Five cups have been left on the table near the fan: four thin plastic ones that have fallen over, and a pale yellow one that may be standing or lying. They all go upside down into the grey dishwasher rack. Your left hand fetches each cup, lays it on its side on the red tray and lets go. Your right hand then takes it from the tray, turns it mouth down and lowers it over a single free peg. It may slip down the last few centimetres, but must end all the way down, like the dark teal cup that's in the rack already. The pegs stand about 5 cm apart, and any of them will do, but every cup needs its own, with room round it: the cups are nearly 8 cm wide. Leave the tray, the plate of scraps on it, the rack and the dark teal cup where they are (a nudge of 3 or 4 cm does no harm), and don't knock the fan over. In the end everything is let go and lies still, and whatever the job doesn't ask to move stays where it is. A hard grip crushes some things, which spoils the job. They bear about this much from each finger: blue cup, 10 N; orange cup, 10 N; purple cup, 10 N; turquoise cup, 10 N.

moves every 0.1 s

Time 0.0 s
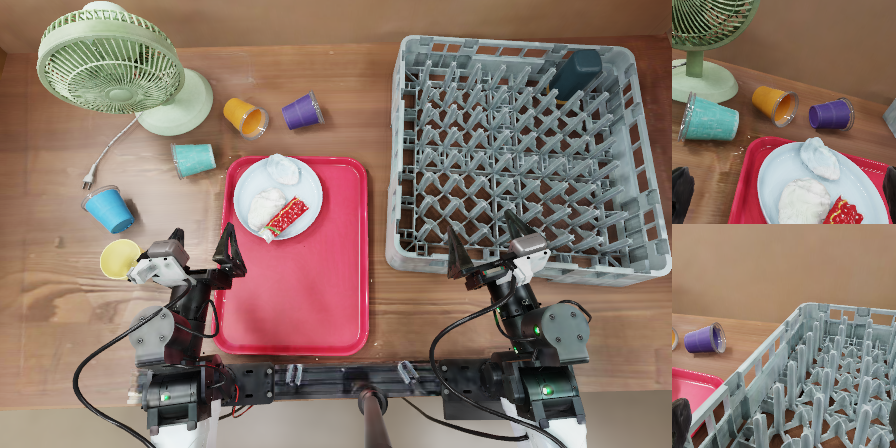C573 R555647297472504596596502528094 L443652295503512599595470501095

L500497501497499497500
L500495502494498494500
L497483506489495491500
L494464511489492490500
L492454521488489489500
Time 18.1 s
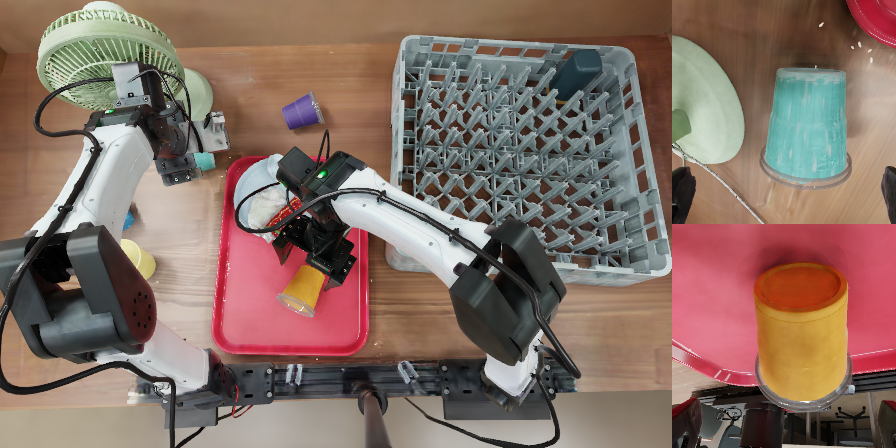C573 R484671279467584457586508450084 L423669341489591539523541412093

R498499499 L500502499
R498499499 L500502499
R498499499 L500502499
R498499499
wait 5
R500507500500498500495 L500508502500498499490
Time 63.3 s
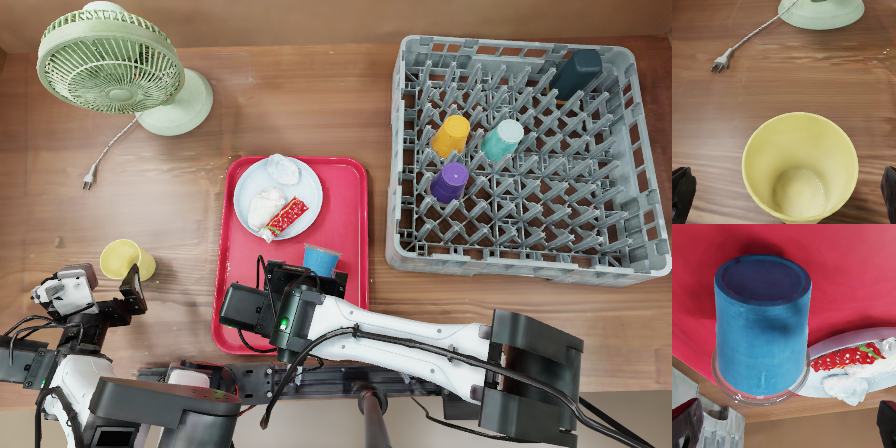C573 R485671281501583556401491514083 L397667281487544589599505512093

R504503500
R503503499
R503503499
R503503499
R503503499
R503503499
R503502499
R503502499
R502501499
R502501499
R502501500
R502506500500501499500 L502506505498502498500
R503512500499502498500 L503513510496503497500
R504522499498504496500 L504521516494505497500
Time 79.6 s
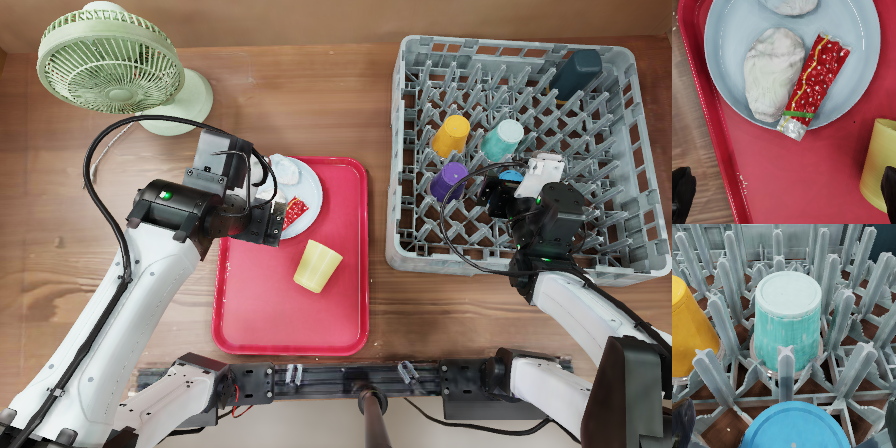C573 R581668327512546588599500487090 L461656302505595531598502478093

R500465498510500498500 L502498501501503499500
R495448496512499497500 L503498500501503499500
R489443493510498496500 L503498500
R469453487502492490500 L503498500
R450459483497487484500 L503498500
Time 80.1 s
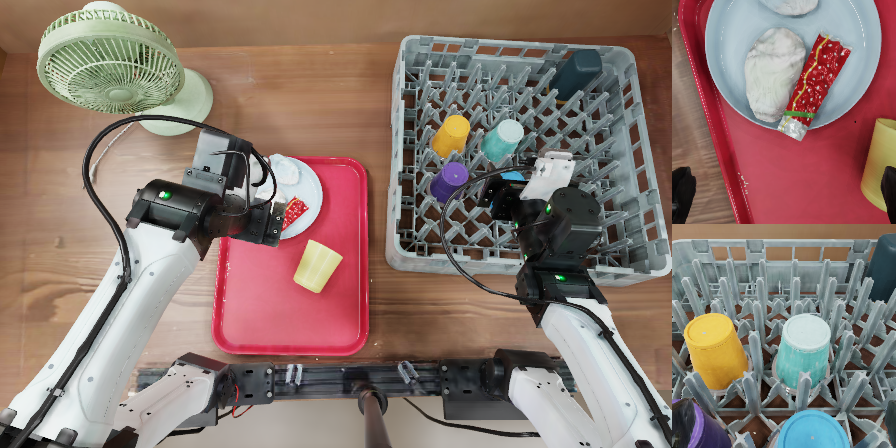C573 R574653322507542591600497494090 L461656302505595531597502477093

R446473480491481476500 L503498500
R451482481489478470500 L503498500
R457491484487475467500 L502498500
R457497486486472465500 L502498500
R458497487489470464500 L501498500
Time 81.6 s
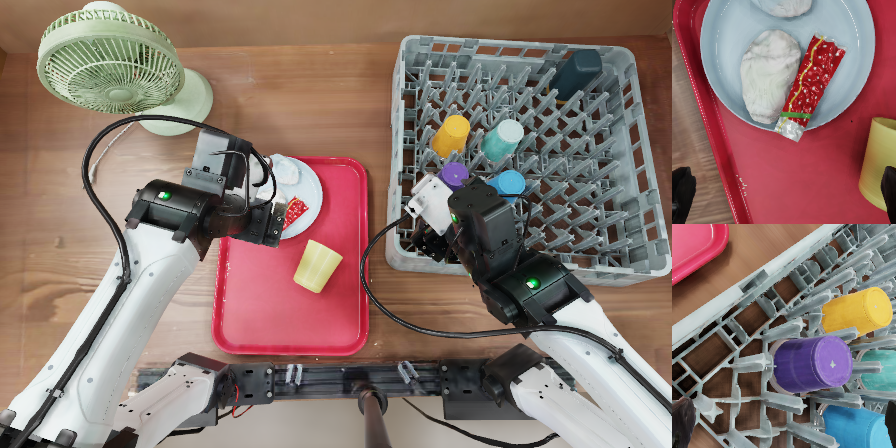C573 R543653307491571570566451557090 L462656302507595531597501475093

R498493505
R498493505
R498493505
R498493505
R498493505
R498493505
R499495504
R500498502
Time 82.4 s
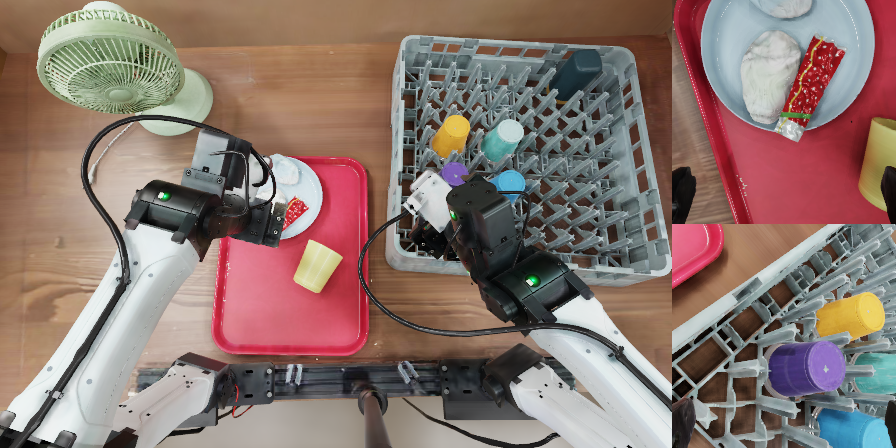C573 R542652308492570571566450556090 L462656302507595532597501475093

hold
hold
hold
R484501493497488489500
R469503486493477479500
R459504482492469473500
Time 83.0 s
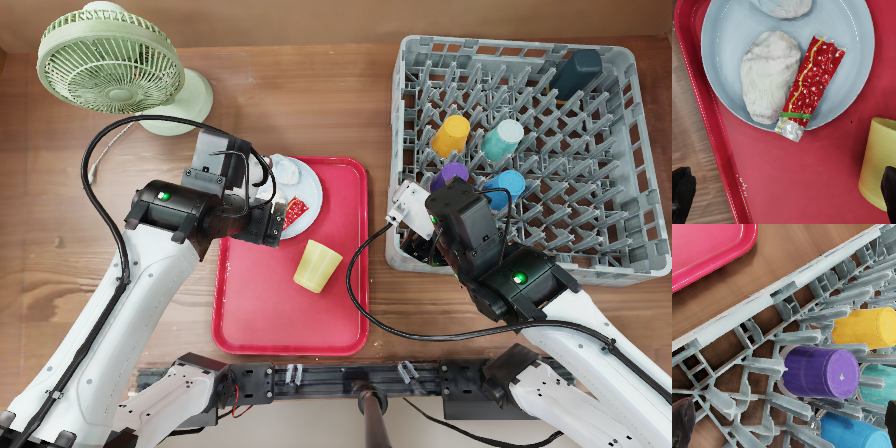C573 R538653305492574567554447566090 L462656302507595532597501475093

R459503483493467471500
R461503483495466469500
R461503484496465469500
R462503484498465469500
R463503485498464469500
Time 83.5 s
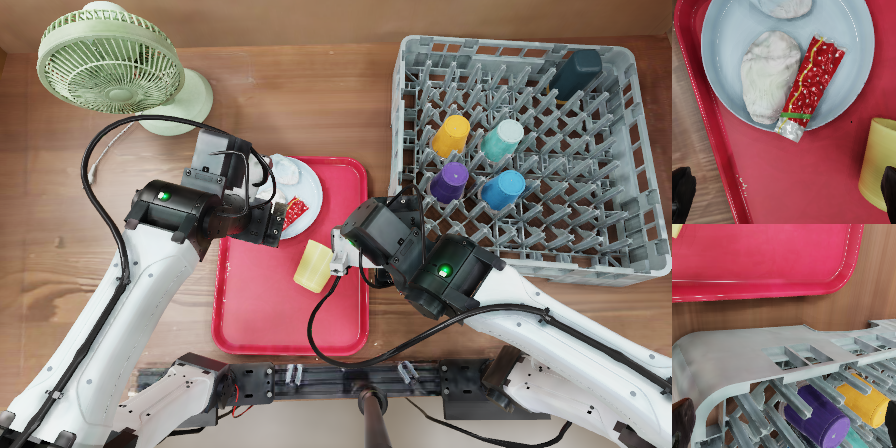C573 R518655295495584553487447584090 L462656302507595532597501475093

R463503485499464469500
R463504485500463469500
R463505485500463470500
R465506485501463470500
R465508486501466472500
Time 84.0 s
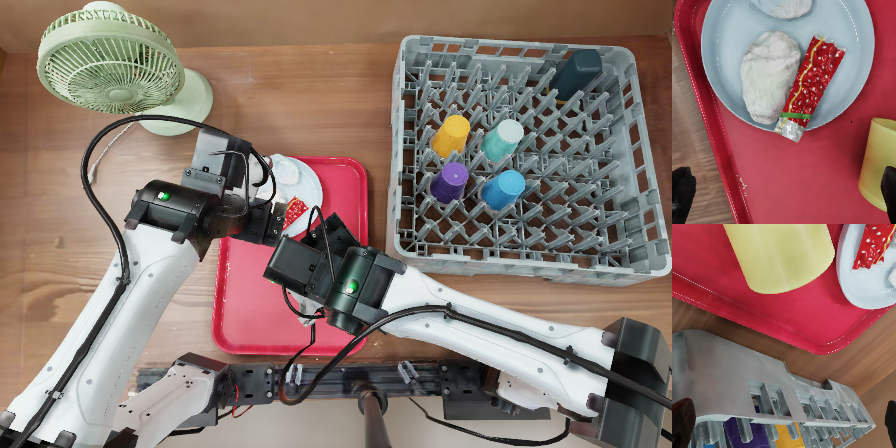C573 R502656288502586551436463567090 L462656302507595532597501475093

R465510486501468473500
R465517486501473476500
R466523486501478478500
R476529489499487483500
R484531493498495489500
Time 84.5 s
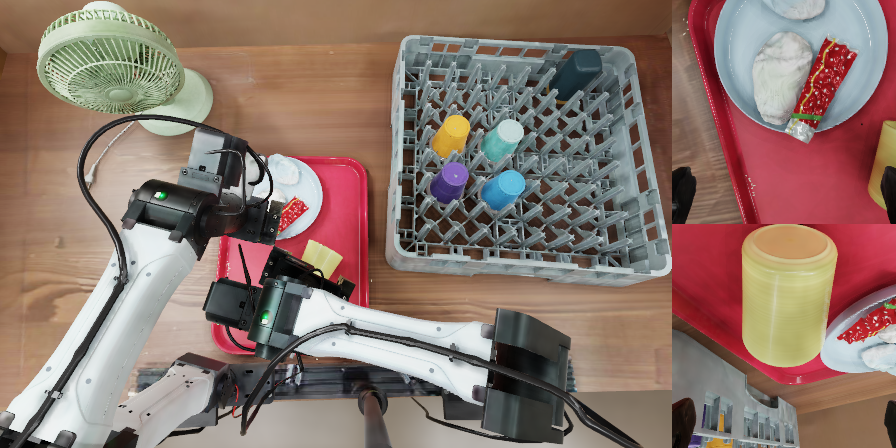C573 R488665280512584552409489539090 L460656303505594532597503477093

R488526499499499494500 L506501498499501497500
R495521501500501496500 L503501498
R497512501
R499506501
R499504501
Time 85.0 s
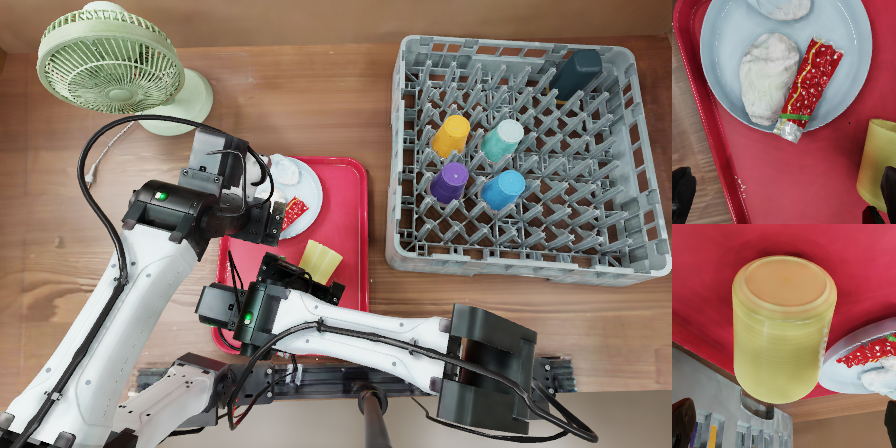C573 R486670280516584552408493538090 L462656302508594532597500476093

R499503501 L498501500
R500504501 L498501500
R500505501 L498501500
R501505500 L498501500
R501505500 L498501500
R501505500 L498501500
R501505501
R501505501
R501505500
R501504500
R501504500
R501504500
R501504500
R501504500
R501504500
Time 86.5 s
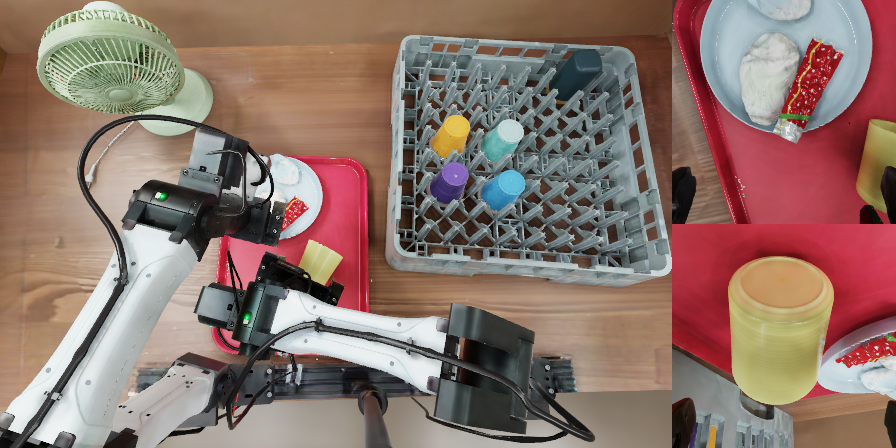C573 R485670280516584552408493539090 L462656302508594532597500476093

R501502500
hold
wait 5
R500508500499501499493
R500515500499502498493
R499526500499503497500
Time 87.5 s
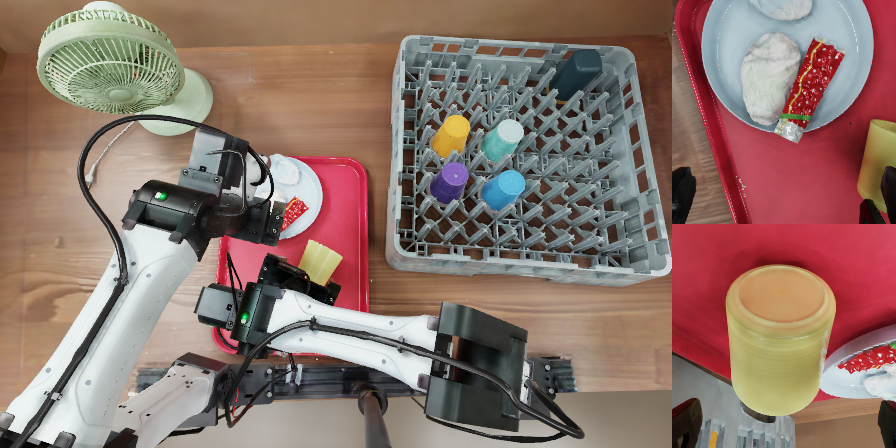C573 R485672280517584552408494540084 L462656302508594532597500476093

R499532500499505497500
R501535500499505496500
R503534499499505496500
R504527499499504496500
R504520499499503496500
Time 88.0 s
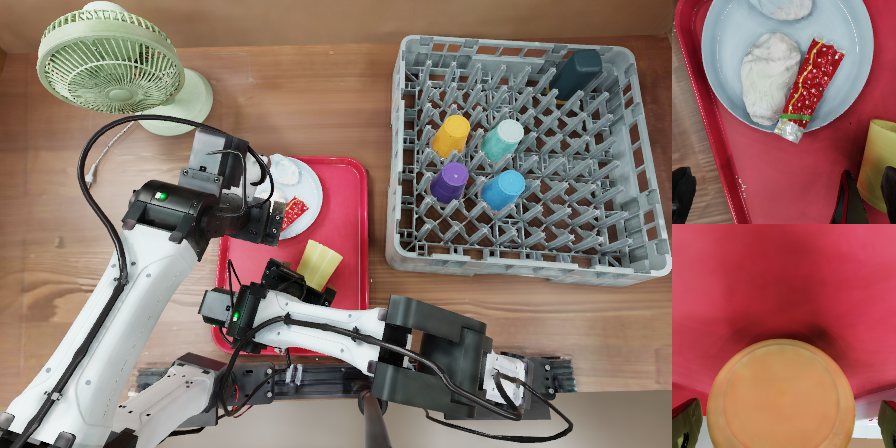C573 R485686280525583550411500545084 L462656302508594532597500476093

R503511499499501498487
R501505500500501499487
R500501500500500500482
R501500500500500500488
R501500500500500500494
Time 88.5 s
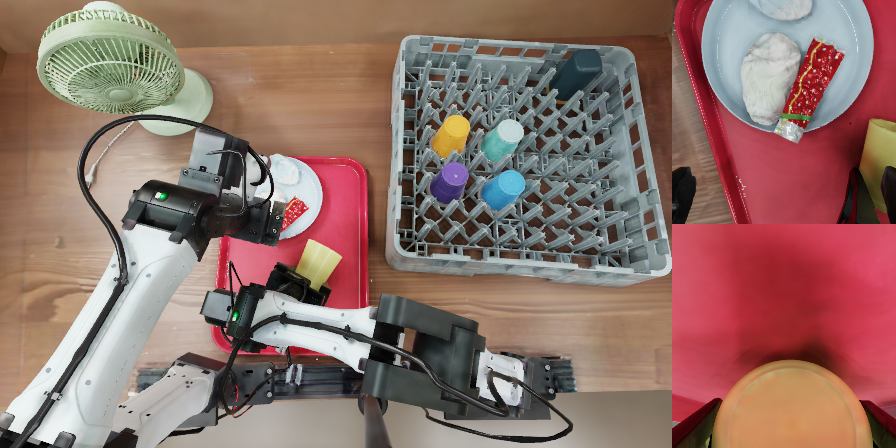C573 R485688280526583550411501545062 L462656302508594532597500476093

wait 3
R501483500500498501500
R501466500501496503500
R504439503501498506500
R506414507501499510500
R521413512501510517500
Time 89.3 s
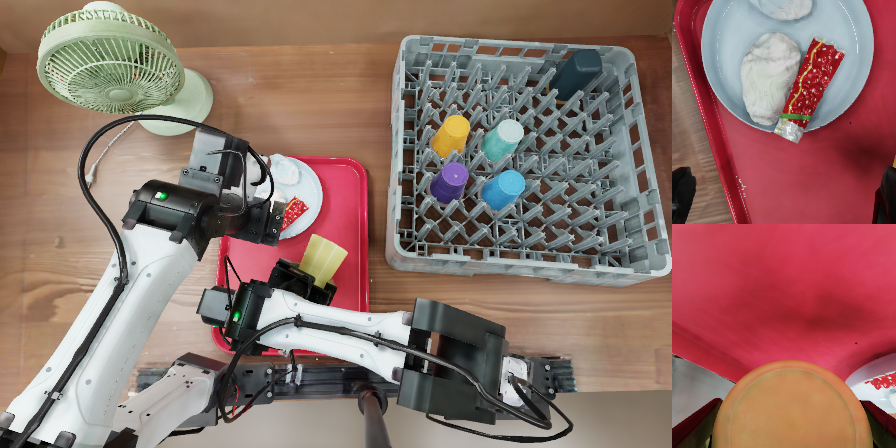C573 R488673280524583550411499545062 L462656302508594532597500476093

R537424516499521522500
R549446519497531524500
R550464518497535527500
R549480513497536527500
R547485511497537527500
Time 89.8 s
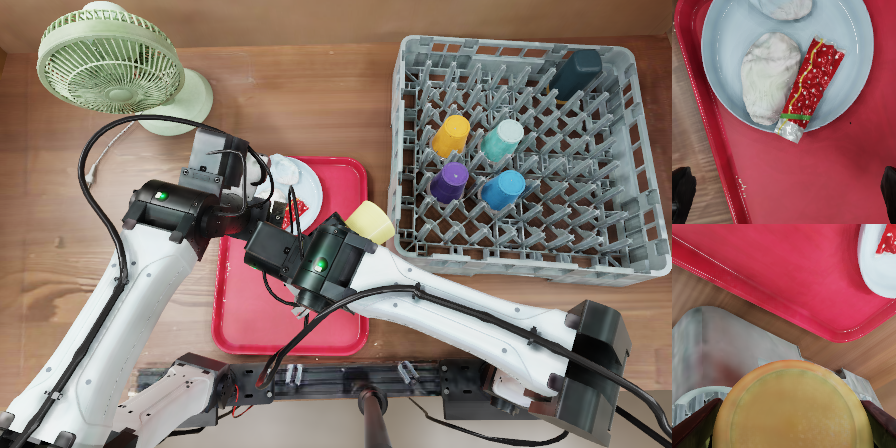C573 R505653289515588544439473574062 L462656302508594532597500476093

R546488511498537528500
R546490511499537529500
R547492511500536529500
R546494511501535529500
R546496511503534529500
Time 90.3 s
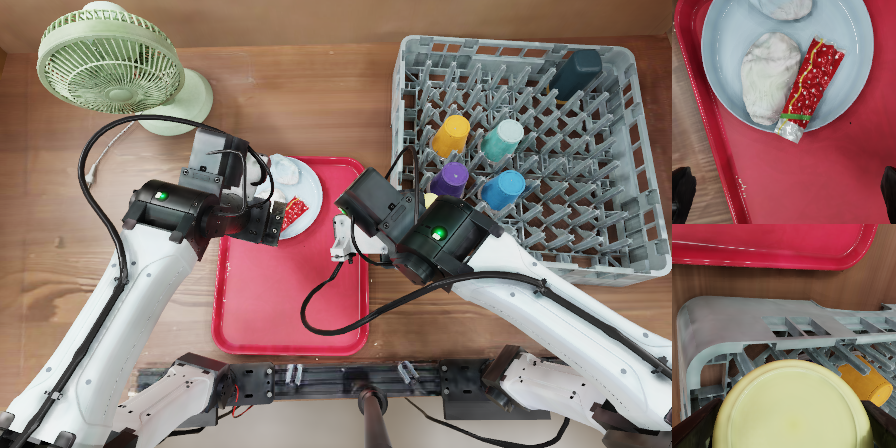C573 R524649298504589545494455589062 L462656302508594532597500476093

R546498511504534529500
R546499511505533529500
R545500512506532529500
R546501512507531529500
R545501513508530530500
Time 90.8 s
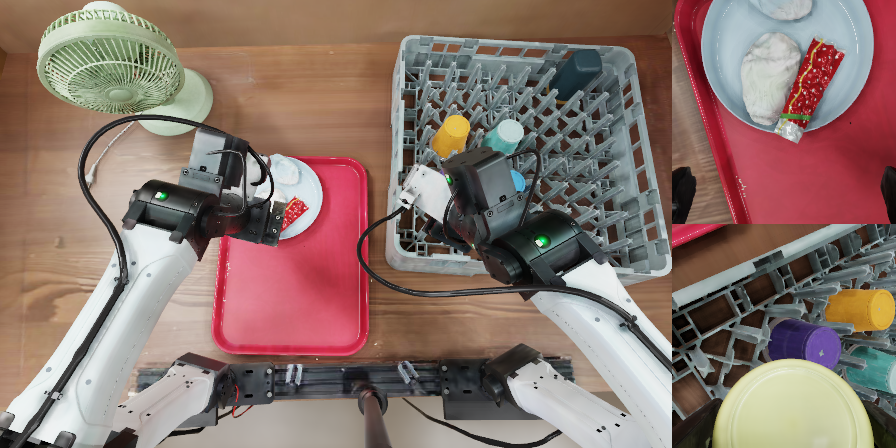C573 R546648307497582558551452571062 L462656302508594532597500476093

R545501513510529530500
R545500514511528530500
R545501514513527529500
R545501515515527529500
R547506516515526528500
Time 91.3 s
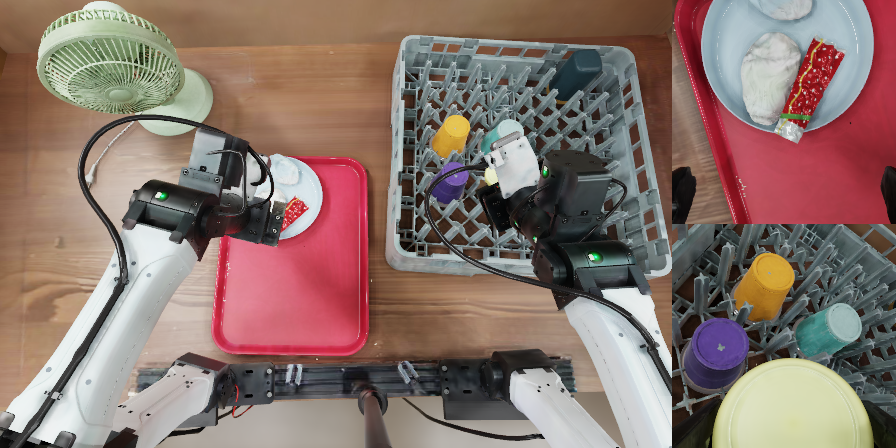C573 R569646318502565576589464528062 L462656302508594532597500476093

R549510518515526528500
R550510518516523526500
R550510518516521525500
R549504518515517521500
R549499519515513518500
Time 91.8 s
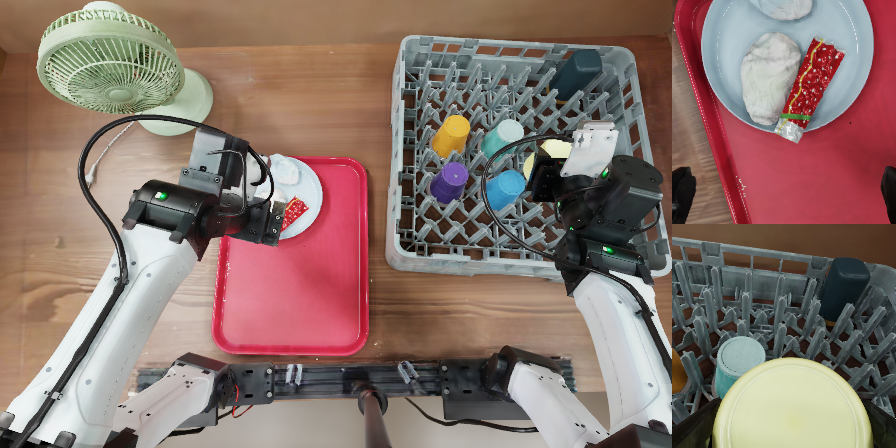C573 R594646329517543589598486488062 L462656302508594532597500476093

R545497519511507513500
R541495518508503509500
R528498515504499506500
R519496512502496502500
R506497510501495502500
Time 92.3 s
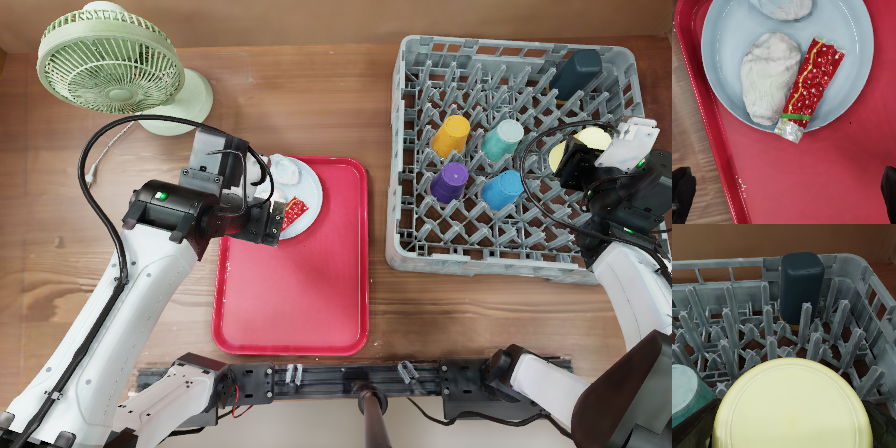C573 R608652334520543588598497479062 L462656302508594532597500476093

R500495510502496501500
R498490509503496500500
R499487507504497500500
R499485506504497499500
R499484506504497499500
R499484506504497499500
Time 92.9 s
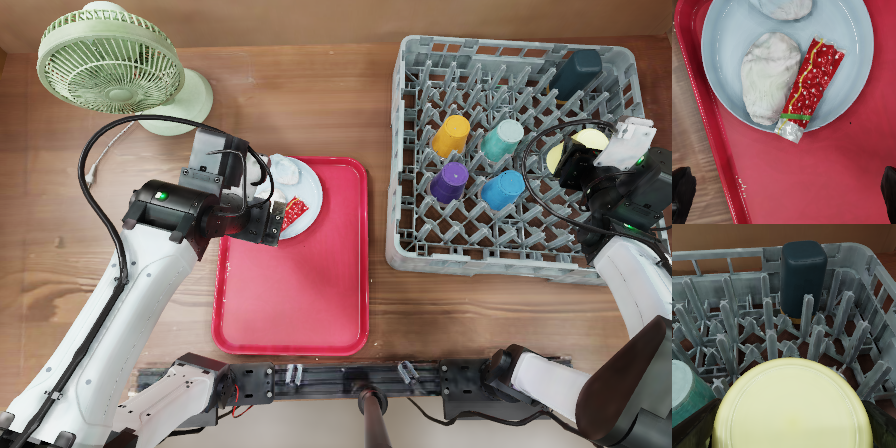C573 R609654335519545587598498479062 L462656302508594532597500476093

R499485505504497499500
R499486505504497499500
R499486505504497499500
R499486505504497499500
R499486505504497499500
R499486505504497499500
R499488504503497499500
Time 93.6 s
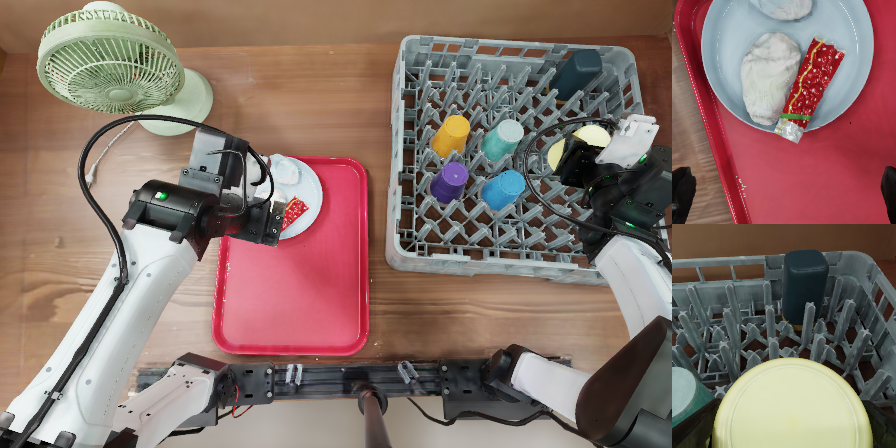C573 R608652336518543588598498480062 L462656302508594532597500476093

R499491502502498500500
R499495501
R499496500
R500497500
R500497500
R500497500
R500497500
R500497500
R500497500
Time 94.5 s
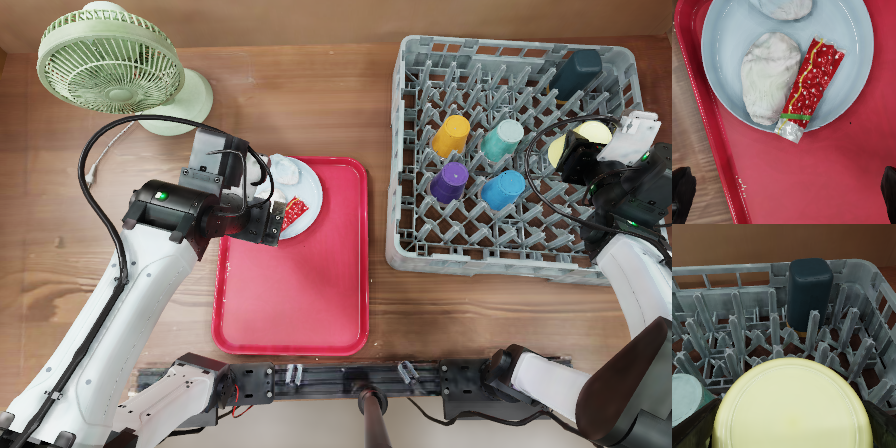C573 R608650336517542589598499482062 L462656302508594532597500476093

R500498499
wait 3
R499504500499499499500
R499508502498497499500
R500518503496497499500
R501528505494497500500
R502535505493498501500
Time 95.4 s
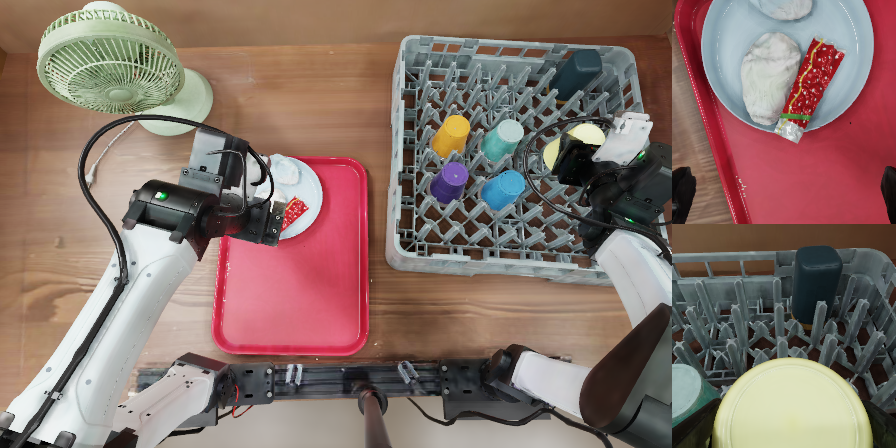C573 R607655337514545588599498485062 L462656302508594532597500476093

R503536505493498501500
R502533503494499501500
R502530502494499501500
R502523501495499501500
R501519500496500500500
